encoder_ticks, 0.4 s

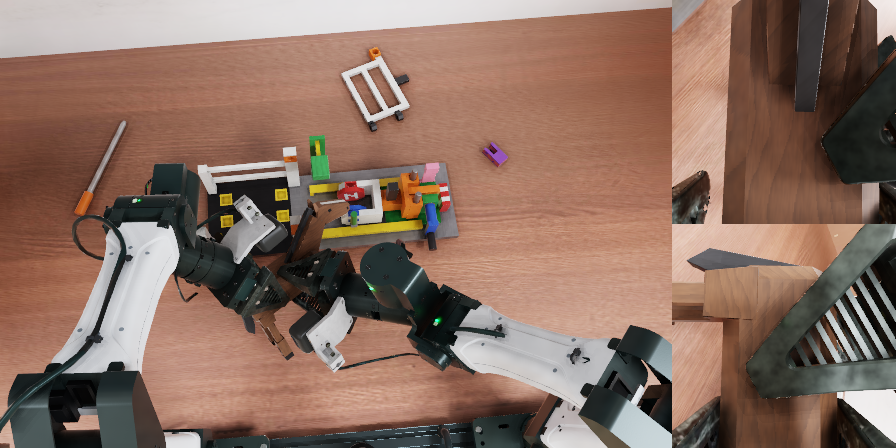R joints 47 88 34 28 -21 -78, 230 98 145, 30 86 -42, 48 25 84, 50. L joints -3 90 60 -67 38 44, 234 133 137, -13 -62 -78, -66 -53 53, 67. Camera 49 61 910, 33 -4 -94, -8 -100 1
2588,3053,2435,2370,1813,1160,50,2011,3076,2734,1287,2483,2552,67

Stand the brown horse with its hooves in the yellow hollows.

2588,3053,2435,2370,1813,1160,36,2008,3067,2717,1291,2495,2550,58
